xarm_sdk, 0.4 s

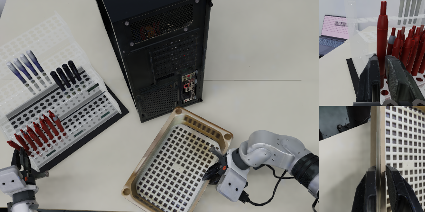R 218 -51 77, -23 61 -76, 42 77 48, 9. L 263 416 120, 95 32 0, 32 -95 1, 8. Camera 20 3 868, 45 8 -89, 5 -100 -7
right.set_servo_cartesian([218.5, -51.4, 77.0, 147.6, -25.6, 166.4])
right.set_gripper_position(90)
left.set_servo_cartesian([263.2, 416.1, 119.7, 91.2, -89.4, 107.5])
left.set_gripper_position(87)

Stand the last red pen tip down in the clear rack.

right.set_servo_cartesian([218.5, -51.4, 77.0, 147.5, -25.6, 166.5])
right.set_gripper_position(0)
left.set_servo_cartesian([269.8, 416.2, 110.9, 193.8, -88.2, 4.9])
left.set_gripper_position(0)
